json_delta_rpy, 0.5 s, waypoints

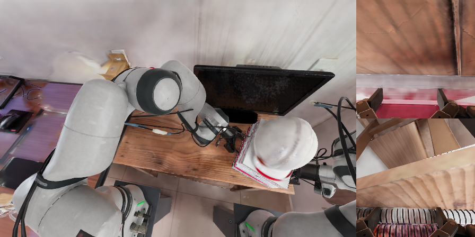R 294 -435 11, 24 60 -76, -93 38 0, 89. L 370 -245 33, -30 -73 -61, 93 -37 0, 89. Camera 73 10 829, 48 16 -86, 17 -98 -8

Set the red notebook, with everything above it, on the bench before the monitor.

{"right": {"position": {"x": 1.6, "y": 2.3, "z": -2.0}, "rotation": {"roll": -0.1, "pitch": 0.0, "yaw": 0.0}}, "left": {"position": {"x": -6.8, "y": -19.4, "z": 12.0}, "rotation": {"roll": -1.8, "pitch": 0.4, "yaw": 0.2}}}
